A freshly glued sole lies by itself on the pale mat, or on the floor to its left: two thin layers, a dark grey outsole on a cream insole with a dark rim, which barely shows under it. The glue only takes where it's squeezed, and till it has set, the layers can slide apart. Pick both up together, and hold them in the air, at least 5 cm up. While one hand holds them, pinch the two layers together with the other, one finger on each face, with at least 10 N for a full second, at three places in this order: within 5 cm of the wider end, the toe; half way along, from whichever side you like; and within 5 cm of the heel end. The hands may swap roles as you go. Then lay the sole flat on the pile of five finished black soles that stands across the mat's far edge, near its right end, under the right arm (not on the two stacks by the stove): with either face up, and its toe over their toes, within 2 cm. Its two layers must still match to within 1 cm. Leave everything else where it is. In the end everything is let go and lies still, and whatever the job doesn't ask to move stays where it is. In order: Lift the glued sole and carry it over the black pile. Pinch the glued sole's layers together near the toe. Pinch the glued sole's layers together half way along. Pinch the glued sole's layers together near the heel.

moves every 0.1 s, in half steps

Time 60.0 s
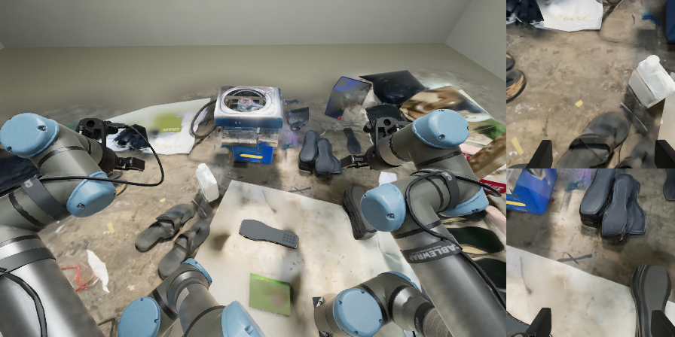C550 R582633364497589546600501505088 L400629355496587550600502505087

R485520508496492497500
R440576523489472492500
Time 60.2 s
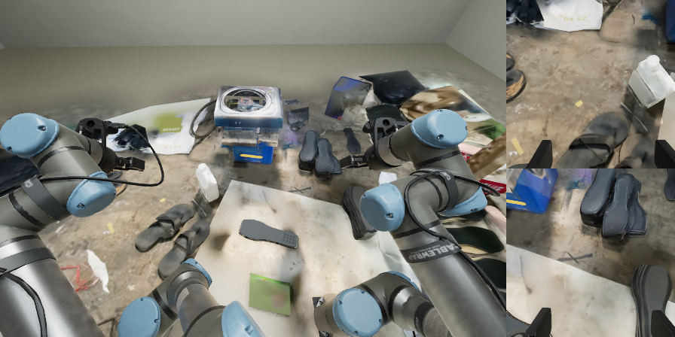C550 R580636364496589545600500508088 L400629355496587550600502505087

R379654533479442482500
R329728519472414475500
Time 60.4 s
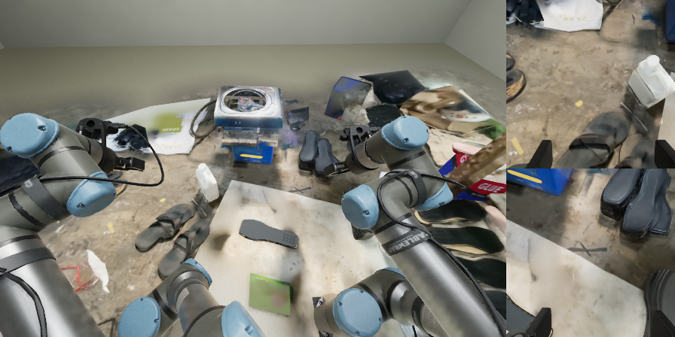C550 R568651367494592538596496527088 L400629355496587550600502505087

R380664505479438482500
R377686474477428482500
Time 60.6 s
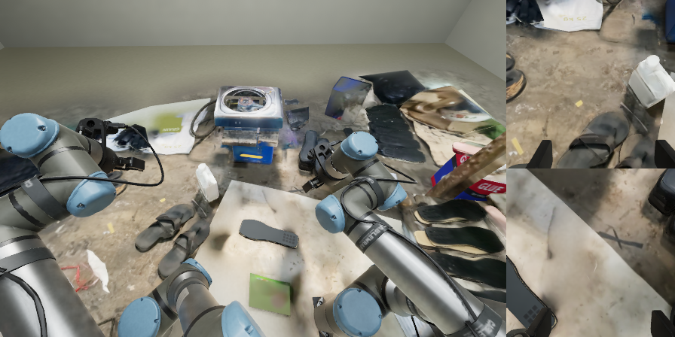C550 R556667367492595529587493548088 L400629355496587550600502505087

R374710439473418479500
R388692441477426480500
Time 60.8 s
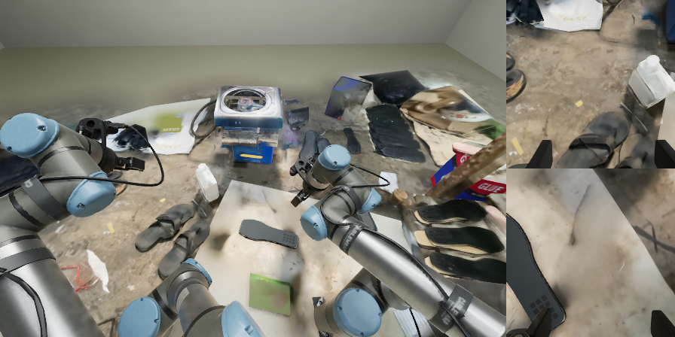C550 R544688361492598518570493571088 L400629355496587550600502505087

R418672420479430482500
R440662405478430484500
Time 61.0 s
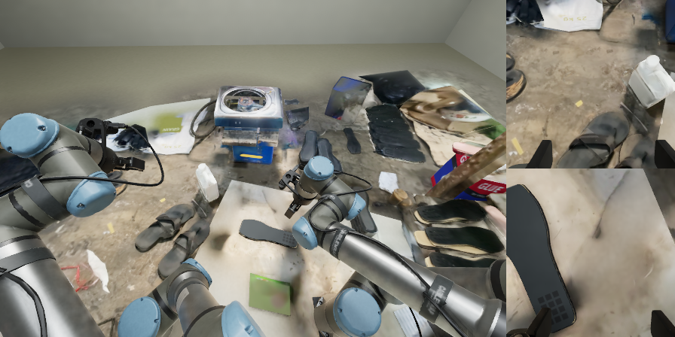C550 R538700355494599511556494583088 L400629355496587550600502505087

R441692377473416479500
R473616417482448487500
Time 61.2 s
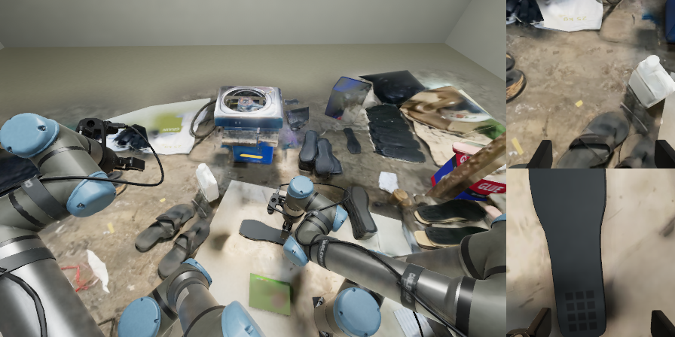C550 R534717344499600502533499594088 L400629355496587550600502505087

R492550462493476495500
R499512492
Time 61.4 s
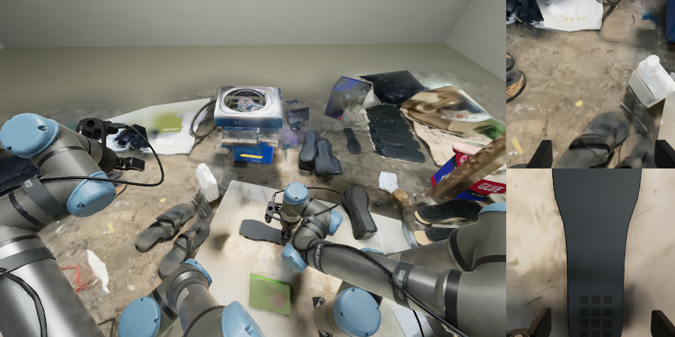C550 R533721341500600500527500596088 L400629355496587550600502505087

hold
hold
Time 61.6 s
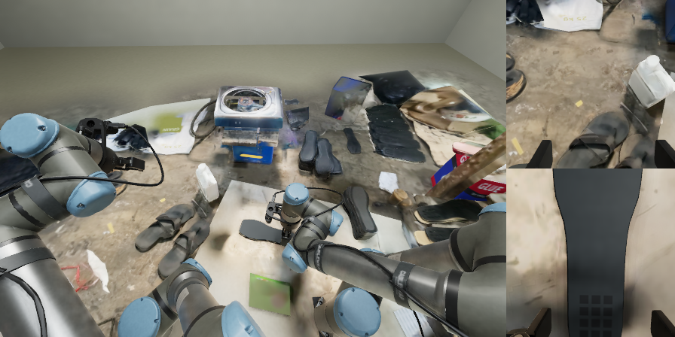C550 R533721341500600500527500596088 L400629355496587550600502505087

hold
R498508498
R496516497
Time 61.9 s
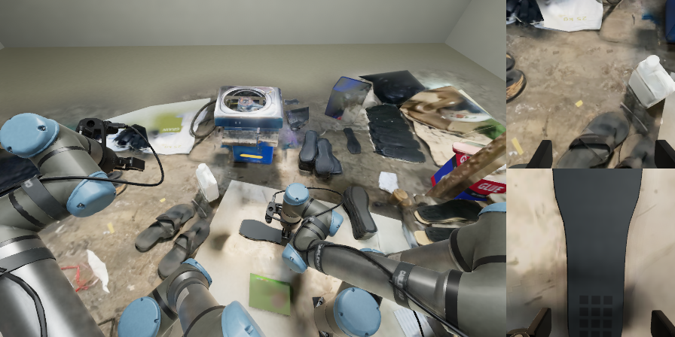C550 R533721341500600500527500596088 L400629355496587550600502505087

R497524495
R496526497
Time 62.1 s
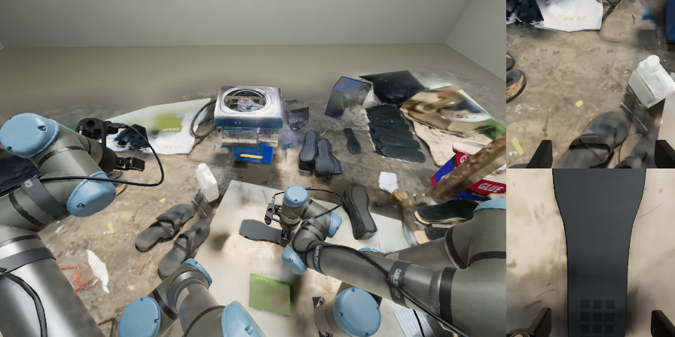C550 R533724341500600500527500596088 L400629355496587550600502505087

R498526498
R498526498
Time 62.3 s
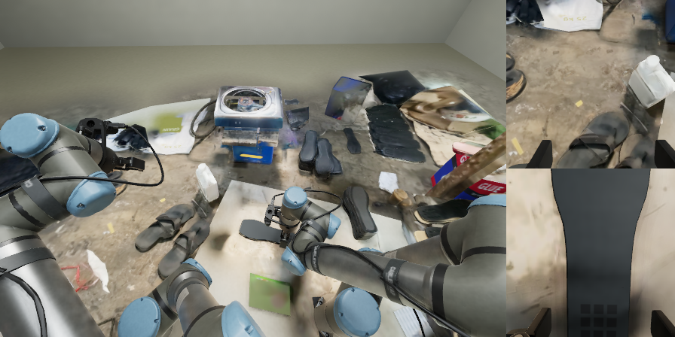C550 R532726341500600500527500596088 L400629355496587550600502505087

R500526498
R498526498
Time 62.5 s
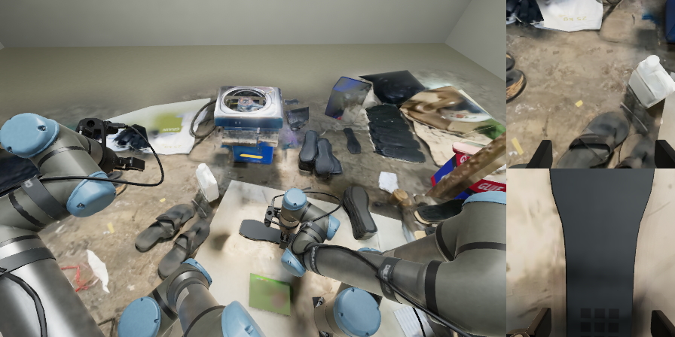C550 R532728341500600500527500596088 L400629355496587550600502505087

R500524500
R500524500
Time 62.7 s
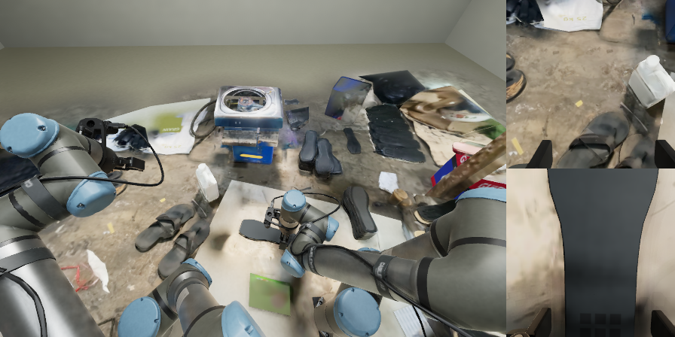C550 R532730341500600500527500596088 L400629355496587550600502505087

R500518500
R500514500
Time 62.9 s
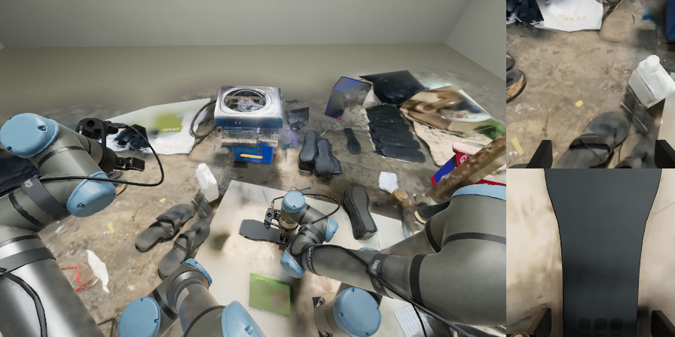C550 R532732341500600500527500596088 L400629355496587550600502505087

R500508500
R500508500
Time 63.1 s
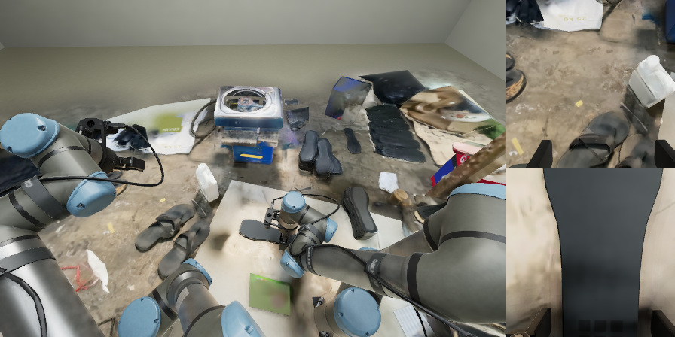C550 R532733341500600500527500596088 L400629355496587550600502505087

R500504500500498500460
R500502500500498500460
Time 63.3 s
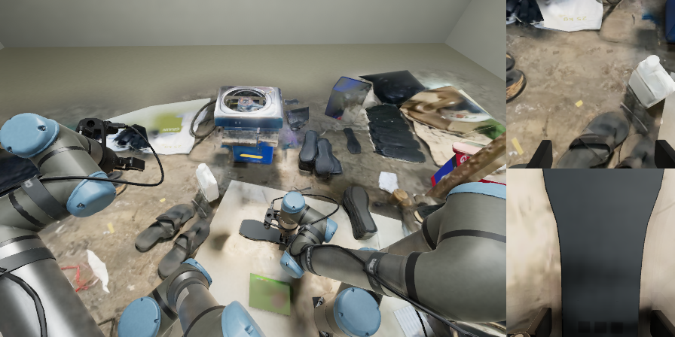C550 R532733341500600500527500596079 L400629355496587550600502505087

R500500500500498500460
R500500500500500500460
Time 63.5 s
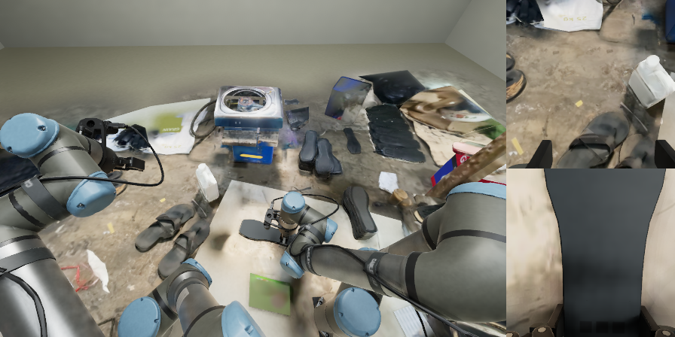C550 R532733341500600500526500596064 L400629355496587550600502505087

R500500500500500500460
R500500500500500500460
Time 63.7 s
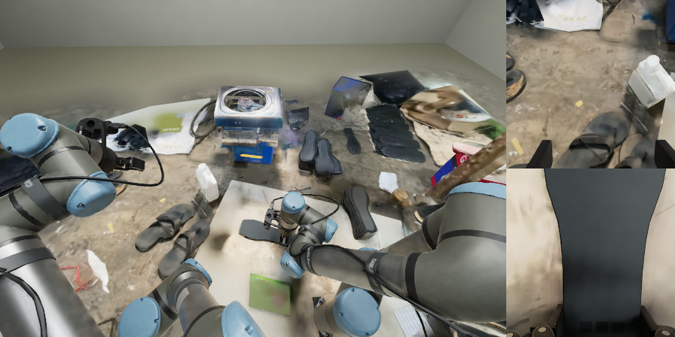C550 R532733341500600500526500596064 L400629355496587550600502505087

R500500500500500500460
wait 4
R500494500
R500488500
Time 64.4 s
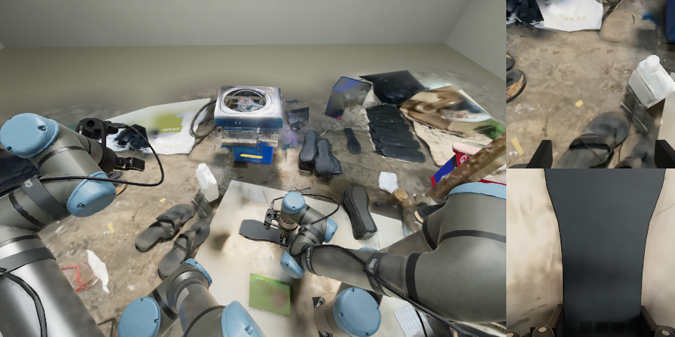C550 R532733341500600500526500596064 L400629355496587550600502505087

R500478500501500504490
R498472502504500511490
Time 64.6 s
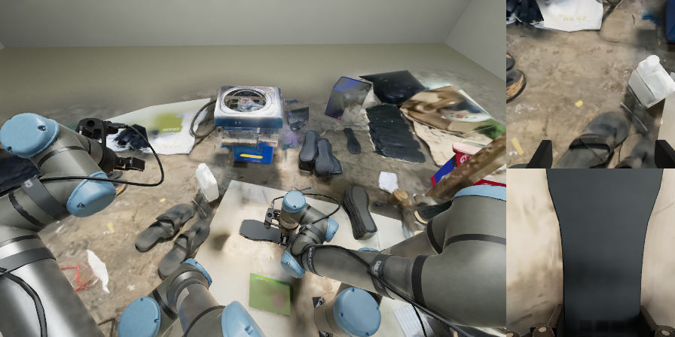C550 R532731341498600500526500596064 L400629355496587550600502505087

R498468502505500517490
R498468500505500519490
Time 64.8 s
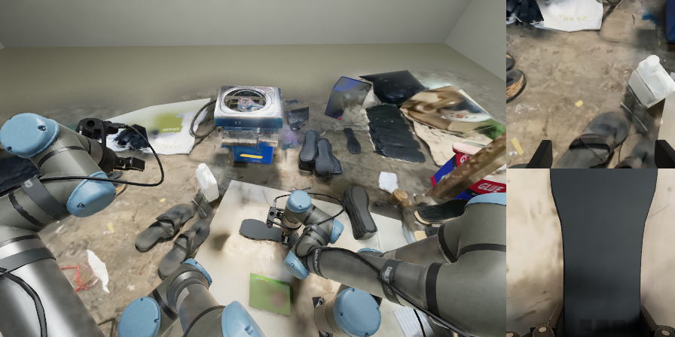C550 R532728341493600502526500596064 L400629355496587550600502505087

R498466500505500519490
R498466500505500519490
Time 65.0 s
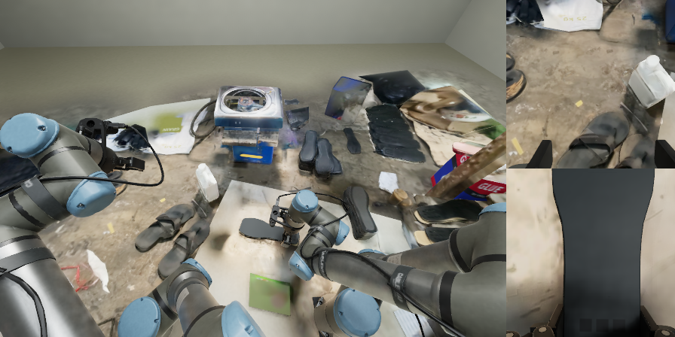C550 R532725341487599504526500596064 L400629355496587550600502505087

R498478502502500512490
R498490502
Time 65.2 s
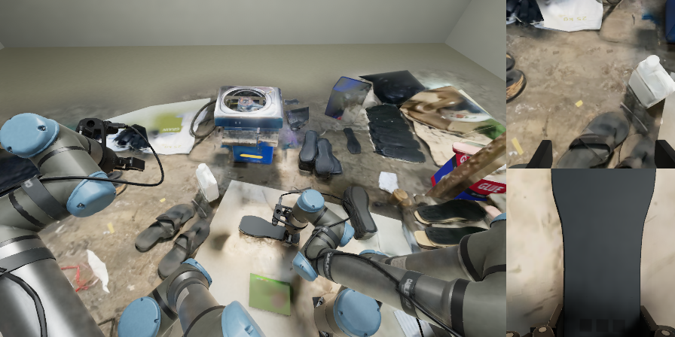C550 R532723341483598504527500596064 L400629355496587550600502505087

hold
hold
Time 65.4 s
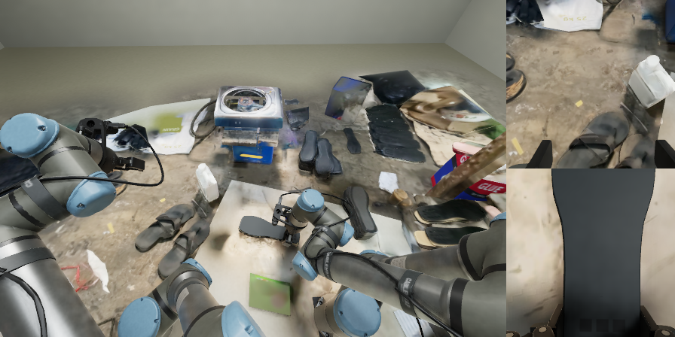C550 R532723341483599504527501596064 L400629355496587550600502505087

hold
hold
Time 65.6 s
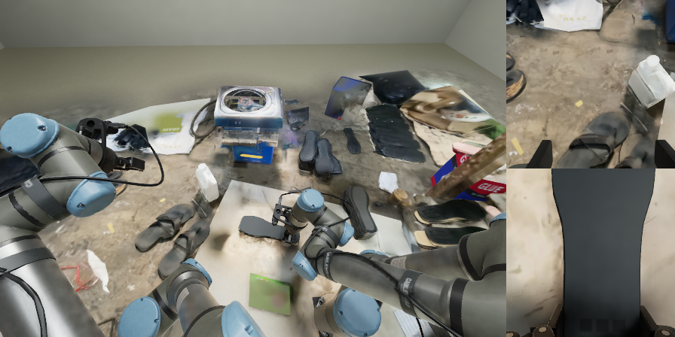C550 R532723341483598504527501596064 L400629355496587550600502505087

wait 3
R507496505500506498490
R529484521499520496490
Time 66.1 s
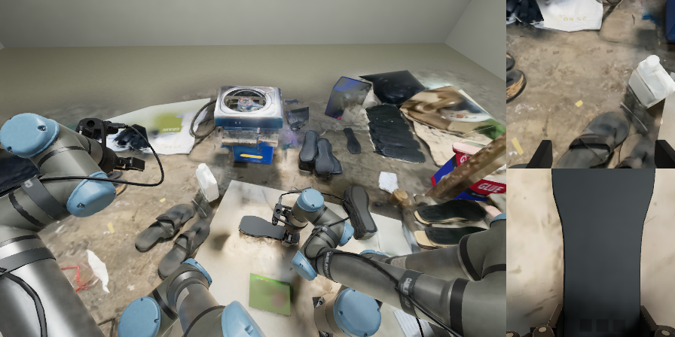C550 R533722341484599504528501596064 L400629355496587550600502505087

R564464545497542495490
R600444561495560493490
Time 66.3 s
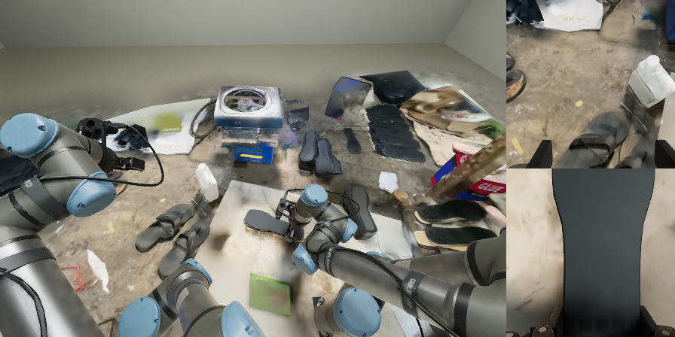C550 R539719346486599505541501591064 L400629355496587550600502505087

R631426564493576493490
R657412554491584490490
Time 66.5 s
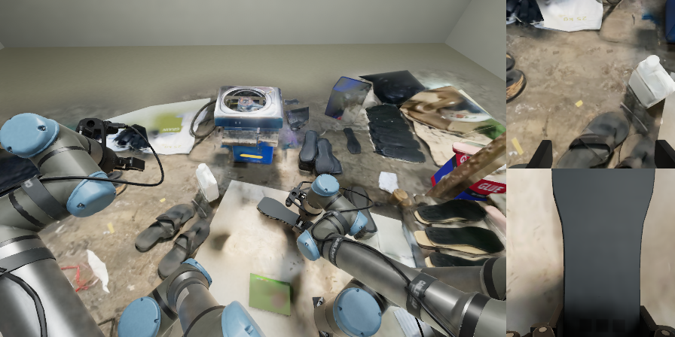C550 R551712351490599506562502579064 L400629355496587550600502505087

R676404537489590490490
R680400513489590490490
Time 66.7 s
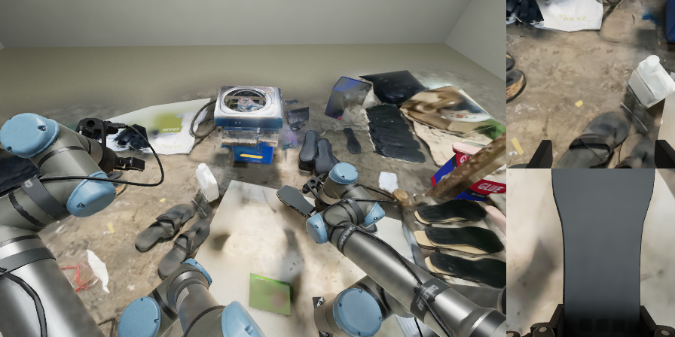C550 R567703354495600504581502558064 L400629355496587550600502505087

R672404491491584492490
R648412475493574495490
